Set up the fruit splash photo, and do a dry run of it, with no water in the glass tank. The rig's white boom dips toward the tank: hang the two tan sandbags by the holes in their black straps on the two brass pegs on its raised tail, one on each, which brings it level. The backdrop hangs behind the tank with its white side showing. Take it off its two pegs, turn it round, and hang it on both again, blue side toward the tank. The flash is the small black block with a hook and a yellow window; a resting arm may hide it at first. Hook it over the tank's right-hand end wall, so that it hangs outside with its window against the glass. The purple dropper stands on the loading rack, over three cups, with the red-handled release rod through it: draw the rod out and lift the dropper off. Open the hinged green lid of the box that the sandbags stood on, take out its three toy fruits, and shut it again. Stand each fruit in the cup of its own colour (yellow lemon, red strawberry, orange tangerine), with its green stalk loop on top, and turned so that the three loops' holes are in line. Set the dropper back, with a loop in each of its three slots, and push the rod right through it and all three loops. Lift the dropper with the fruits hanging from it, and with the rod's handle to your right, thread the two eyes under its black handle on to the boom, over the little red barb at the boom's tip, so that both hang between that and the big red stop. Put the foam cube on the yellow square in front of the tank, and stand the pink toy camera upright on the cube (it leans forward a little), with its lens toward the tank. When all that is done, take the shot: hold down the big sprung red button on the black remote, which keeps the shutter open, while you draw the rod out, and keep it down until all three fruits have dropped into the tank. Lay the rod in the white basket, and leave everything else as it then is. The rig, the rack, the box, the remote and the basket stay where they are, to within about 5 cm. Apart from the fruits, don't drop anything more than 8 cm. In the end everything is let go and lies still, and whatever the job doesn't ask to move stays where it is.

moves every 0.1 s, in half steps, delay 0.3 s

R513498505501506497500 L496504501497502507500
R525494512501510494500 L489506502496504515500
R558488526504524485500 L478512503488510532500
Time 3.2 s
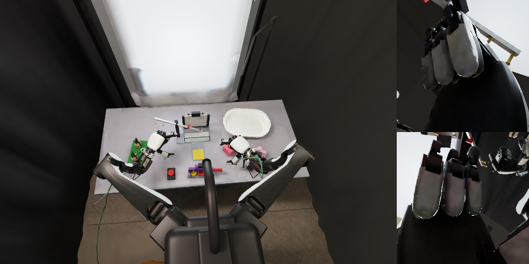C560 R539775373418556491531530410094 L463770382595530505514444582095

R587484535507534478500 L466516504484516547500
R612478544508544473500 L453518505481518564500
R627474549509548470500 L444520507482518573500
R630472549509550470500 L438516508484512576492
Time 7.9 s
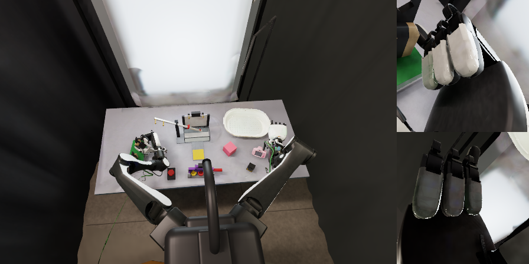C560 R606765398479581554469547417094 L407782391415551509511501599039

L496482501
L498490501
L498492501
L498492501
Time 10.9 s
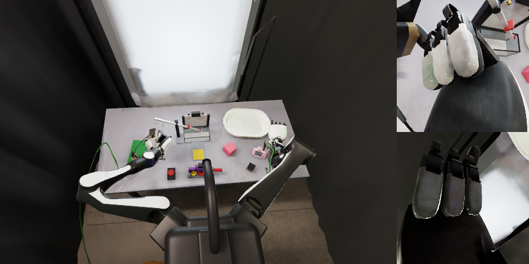C560 R606765398479581554469547417094 L433759389432554549573551545039

L531500513523540484490
L525498534531538481490
L505506540516516484490
L500512539502504492490
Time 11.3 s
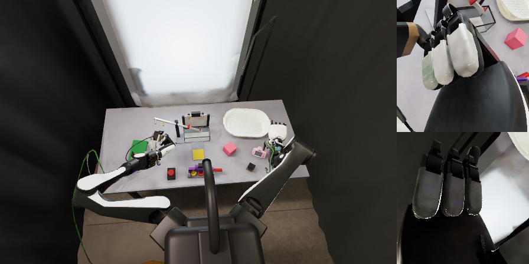C560 R606765398479581554469547417094 L444756388455550574585549519039

L506502527
L507496522
L505498511
L506498505
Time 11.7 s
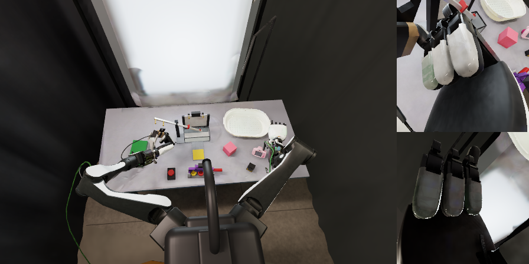C560 R606765398479581554469547417094 L445757394466545583589543513039

L504498502
L504498502
L504498502
L506498501
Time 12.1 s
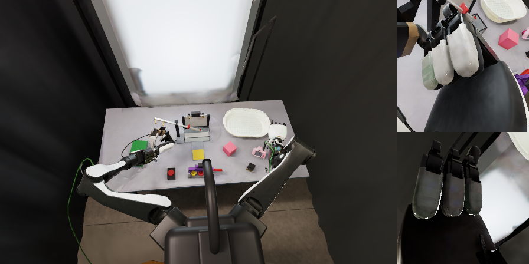C560 R606765398479581554469547417094 L445757396467545583589543513039

L504498499
L503498501
L503498501
L506498501
L506498501
L503496501
L503498501
L505498504
L506498505
L508498512
L507498517
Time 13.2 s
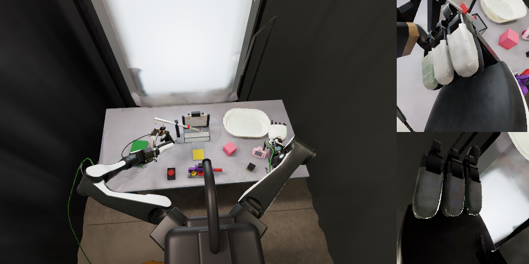C560 R606765398479581554469547417094 L445757396467545583589543513039

L506498523
L504498524
L505498521
L506498513
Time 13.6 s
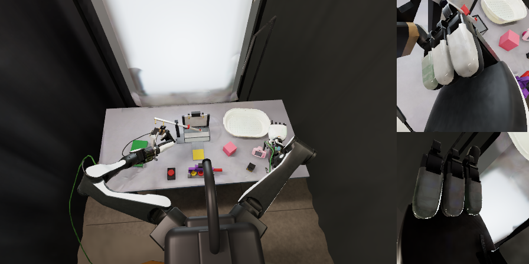C560 R606765398479581554469547417094 L446757398467545583590543513039

L506498513
L505498514
L504498517
L505498514
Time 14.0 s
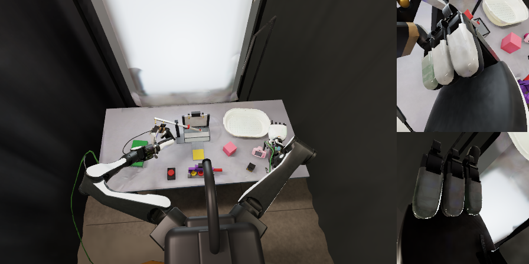C560 R606765398479581554469547417094 L446757401467545583590543513039

L505498511
L506498505
L505498504
L506498501
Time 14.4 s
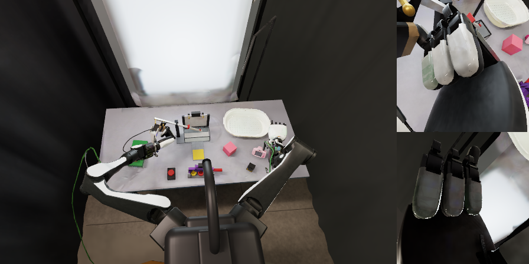C560 R606765398479581554469547417094 L445757404467545583590543513039

L504498502
L504498499
L504498499
L504498499
L504498499
L504498499
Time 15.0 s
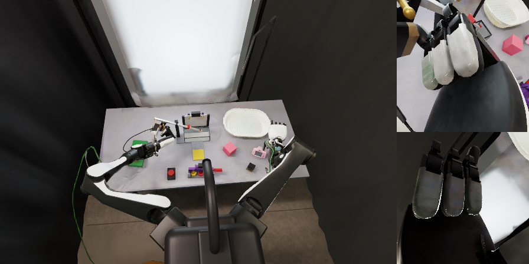C560 R606765398479581554469547417094 L446757404467544583589543513039

hold
hold
hold
hold
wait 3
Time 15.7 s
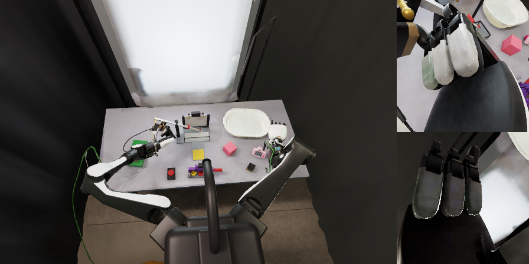C560 R606765398479581554469547417094 L446757404467545583590542513039

L498506501501500497490
L498510501501500494490
L493526500498498489490
L490536500500498486490
L492548498499500481490
L492560496498500475490
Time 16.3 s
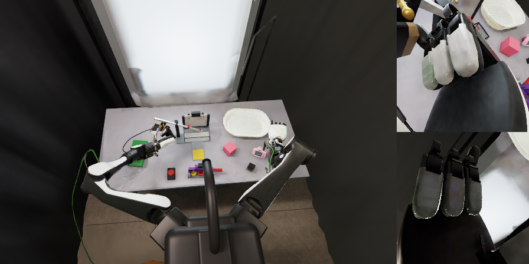C560 R606765398479581554469547417094 L446758404469545584591539513039

L495558496496500481490
L496554498494498485490
L499540498494498492490
L502530496496500493490
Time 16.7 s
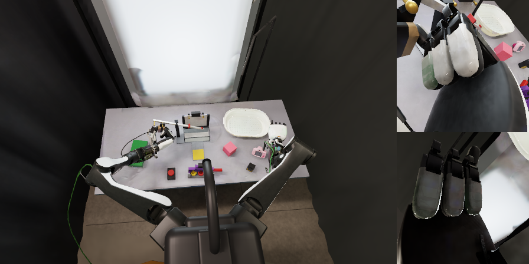C560 R606765398479581554469547417094 L445763405476545586596526513039

L502520496498500497528
L502512496497500499528
L502508499498500501522
L499506498498500501514
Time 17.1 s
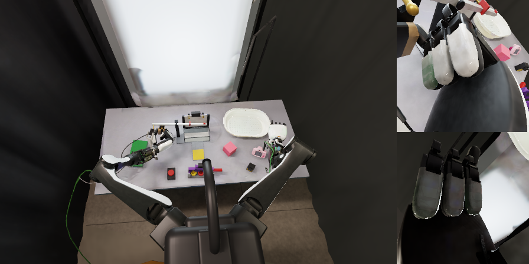C560 R606765398479581554469547417094 L444768405478548585597520514039

L499508498498500501509
L499506498498500501507
L499506498498500501506
L499506498498500501505
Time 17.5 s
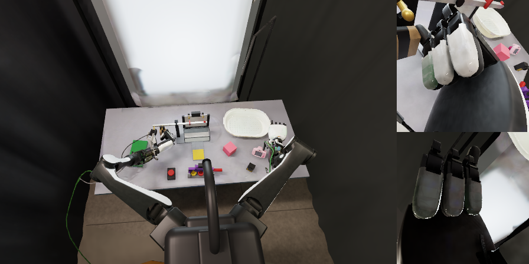C560 R606765398479581554469547417094 L445769404479548585597519513055

L499506498497500499505
L500502493
L502498484
L506490467
L510482454
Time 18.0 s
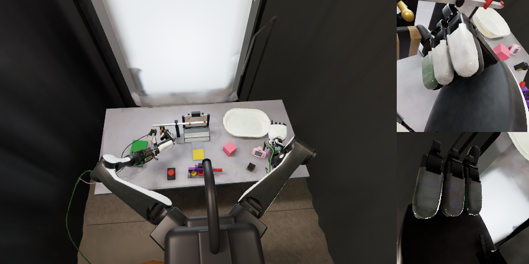C560 R606765398479581554469547417094 L445769404479548585597519513058

L502476443487486477500
L492474438480474456500
L479480444477466445500
L471488454475464442500
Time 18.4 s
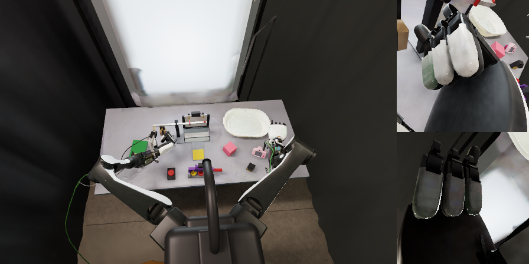C560 R606765398479581554469547417094 L446766398479550584598516514058

L464494462475462442500
L462494465478460443500
L459496468478458443500
L459496468479458444500
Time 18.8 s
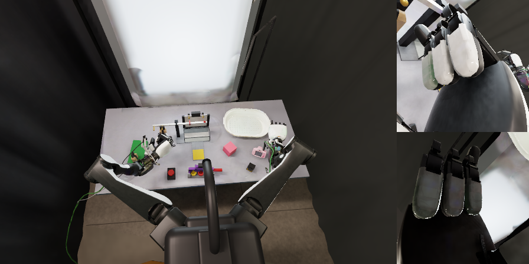C560 R606765398479581554469547417094 L442762389485569570591483537058

L456496467479456444500
L455496465478456447500
L452496465481454447496
L449496464483454446500
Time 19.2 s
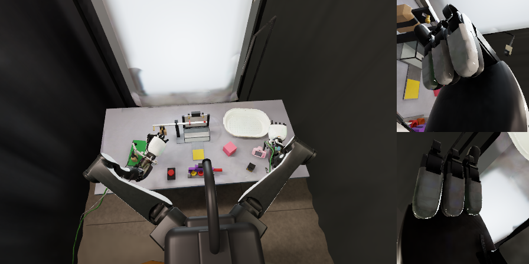C560 R606765398479581554469547417094 L435761383499583556563457565058

L449498464483454446500
L448498463485452450500
L448502463488452450500
L450506462488452447500
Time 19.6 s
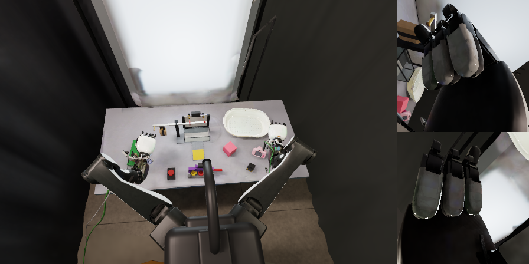C560 R606765398479581554469547417094 L426761377520586547519450584058

L451512463491450448500
L449514464493448451500
L455522465501448451500
L458528466505446453500
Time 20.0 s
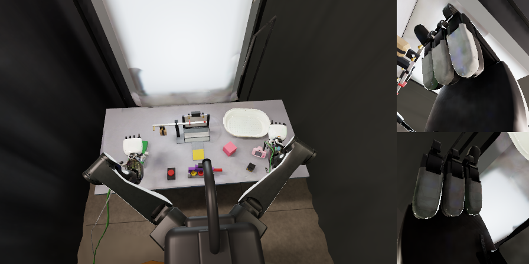C560 R606765398479581554469547417094 L417761370537578551470458586058

L463538470508444456500
L472546473511442456500
L482554481516440460500
L492558488520440462500
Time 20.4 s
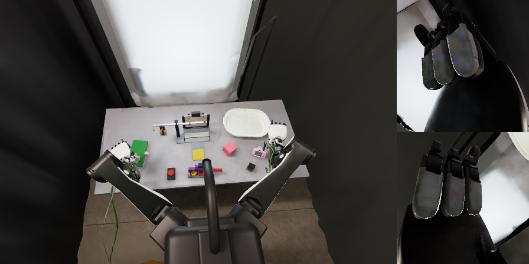C560 R606765398479581554469547417094 L408764365539561569429473565058

L503560498518446466500
L511560502514452471500
L513546505510466479500
L513534505507480486500
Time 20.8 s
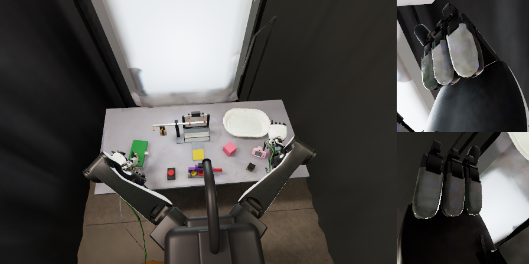C560 R606765398479581554469547417094 L402771362519543588404489527058

L509518503503490493500
L503510501
L503504501
hold
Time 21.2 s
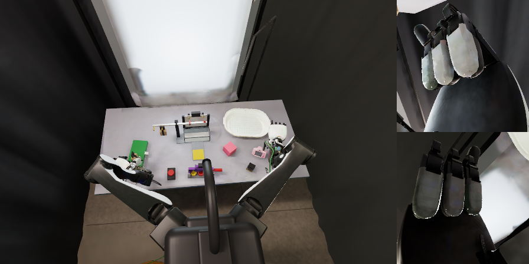C560 R606765398479581554469547417094 L404778363505534594400500505058

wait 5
L501506502
L501510504
L501520512500502500500
L501528516
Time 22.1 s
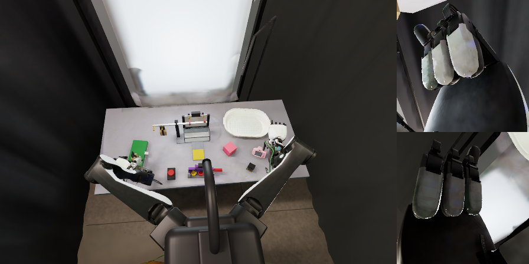C560 R606765398479581554469547417094 L404778363504534594400500504058

L502534518500504500500
L505536518
L505528514
L506520508
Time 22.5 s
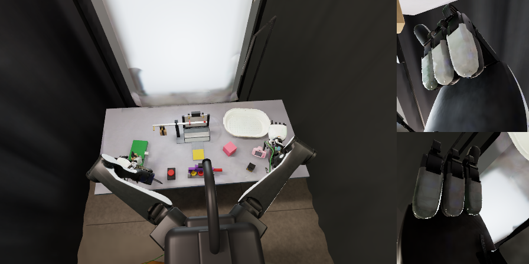C560 R606765398479581554469547417094 L404782365504534594400500504058

L505510504499502498460
L502504503499502498460
L501500502500500500460
L498500501502500499473
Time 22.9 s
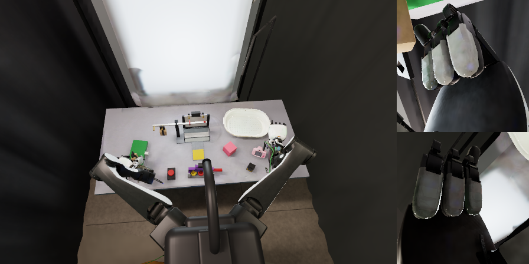C560 R606765398479581554469547417094 L404786368505534594400500505052

L500500500500500500479
L500500500500500500479
L498498501500500500479
L498488501
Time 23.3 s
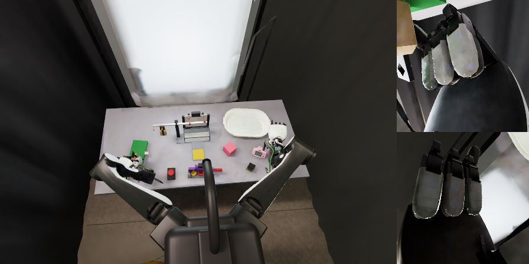C560 R606765398479581554469547417094 L404787368506534594400501506025

L500476500
L501452502
L498430504
L493430507507500503490
L489442505508498502490
L492468503
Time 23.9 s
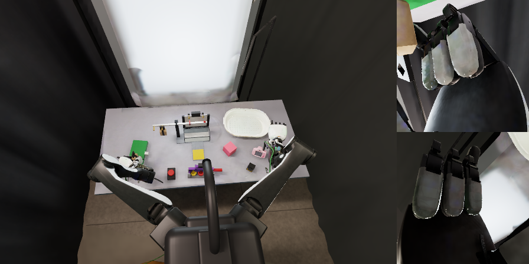C560 R606765398479581554469547417094 L406784367507538592400502507025

L495484503
L497492502
L498494501
L497494502
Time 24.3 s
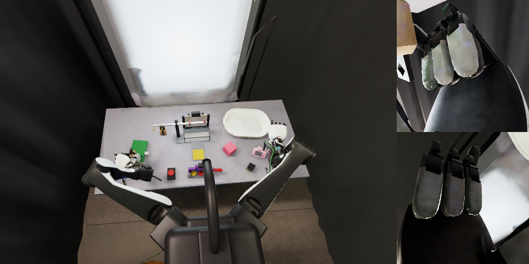C560 R606765398479581554469547417094 L405776367506535593400501506025

L497494502
L497492502
L497492502
L497494502
L497494502
L498494501
L498494501
L497494502
L501488504502508503490
L504482507502516503490
L516474513504532502490
L526470516504546502490
L537472523502562503490
L545478527499572506490
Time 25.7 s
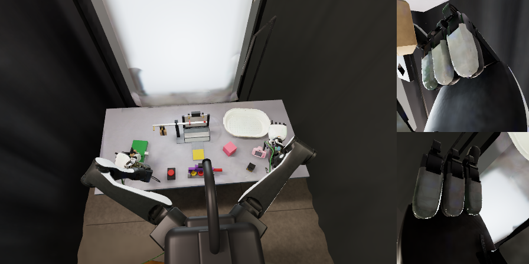C560 R606765398479581554469547417094 L407774369514535593401502515025

L551486528497576507490
L549490532499574506490
L550492534499576506490
L549494537499576506490
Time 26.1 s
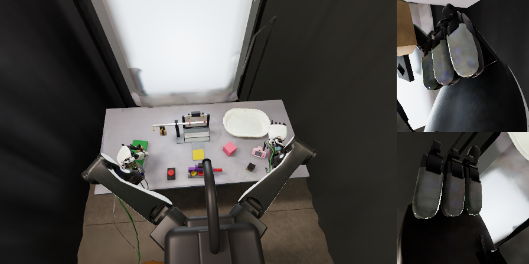C560 R606765398479581554469547417094 L417771373553533578417503555025

L546496543502576506490
L544498550503574505490
L529498560505556504490
L514498568507540503490
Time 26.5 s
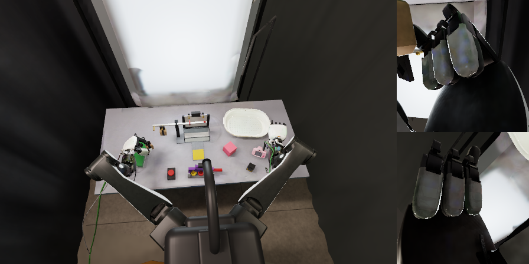C560 R606765398479581554469547417094 L429770379585533540456504590025

L504498560506520501490
L498500550504506502490
L500498532
L500494522
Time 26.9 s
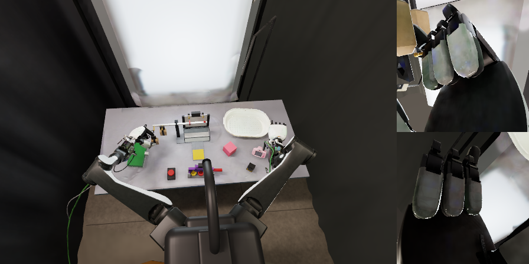C560 R606765398479581554469547417094 L435770389594534508491502600025

L501494512
L500494507
L501494504
L499494503
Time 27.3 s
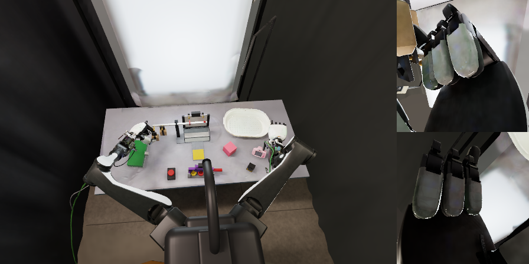C560 R606765398479581554469547417094 L434771394593535507492502600025

L499494503
L499494503
L499494503
L498494504
L499494503
L499494503
L499494503
L499492503
L499492503
L499494506
L497494507
L495494513499500498490
L492494520
L492494527
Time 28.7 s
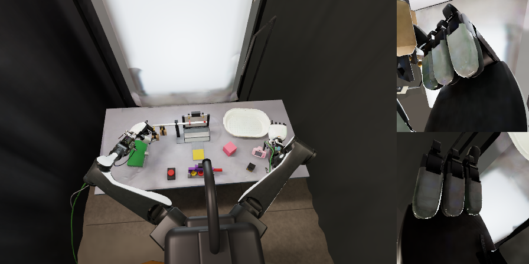C560 R606765398479581554469547417094 L434771395593535507492502600025

L496492527
L500494524
L501494516
L500494514
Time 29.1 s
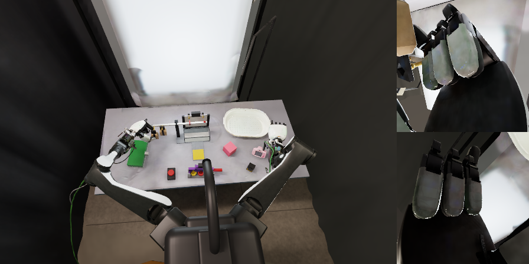C560 R606765398479581554469547417094 L433771398593535506492503600025

L498494516
L496494519
L497494514
L500494510501498497490
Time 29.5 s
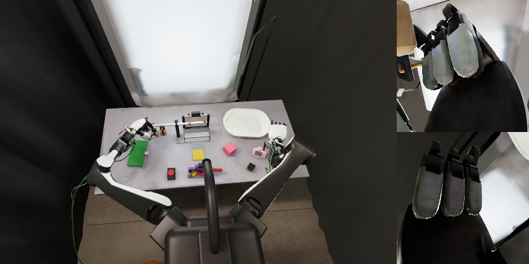C560 R606765398479581554469547417094 L433771401593535506492503600025

L500494510
L498494508
L499494506
L501492504
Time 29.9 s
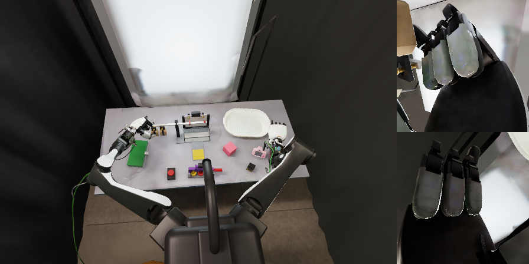C560 R606765398479581554469547417094 L433771403594535506492503600025

L501492504
L499494503
L499494503
L499494503
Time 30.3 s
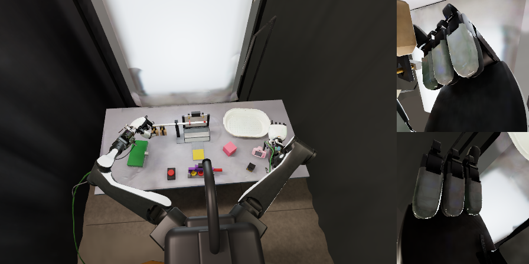C560 R606765398479581554469547417094 L433771403594535506492503600025

L499492503
L499492503
L499492503
L499494503
L499494503
L499492503
R490500507499498503500 L499496503
R477502513498494508500 L499500503
R449502528495484518500 L499500503502500499528
R430504540492476527500 L499498503502500499528
R406506554490470536483 L491492501502500499522
R397506563489468537483 L483492500500500500514
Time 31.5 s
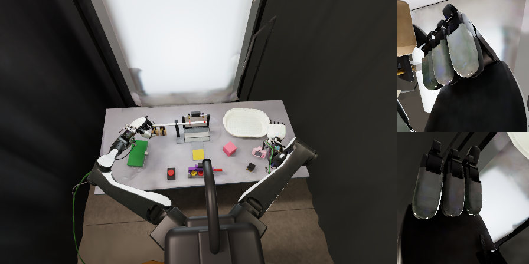C560 R602765399474581552470544416094 L433772403593535507492504600025

R386508563488466539470 L464486498501500502510
R384512564485468539478 L449482496502500503507
R384514564486470536469 L437480492510504525506
R381514567485472535478 L433478487518508544505
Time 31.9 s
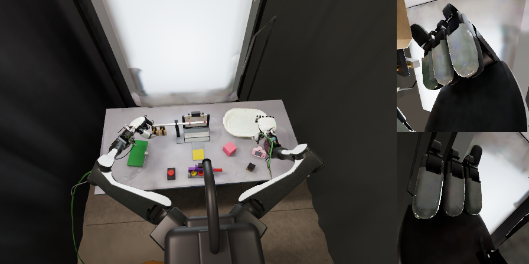C560 R583767409445574538479531407078 L432770403594532507492503600041

R379516563485474532479 L449472479524512554505
R376518563486476529488 L465472470527516561505
R371520559484478526494 L482474466527518561500
R368524556484480523500 L488476465526516560500
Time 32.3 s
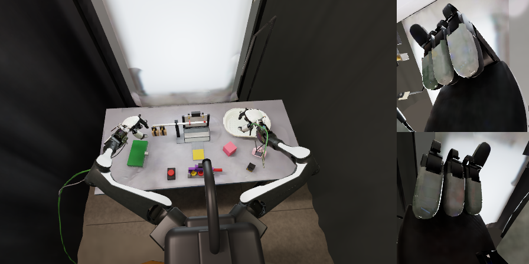C560 R560768421421558517492517402043 L420768402585552506497493600043

R379524543486484519500 L492478464523516559500
R392526533488486515500 L496478462522518560500
R421522520492490510500 L499480462520518561500
R447516512496492505500 L500482461518516563500
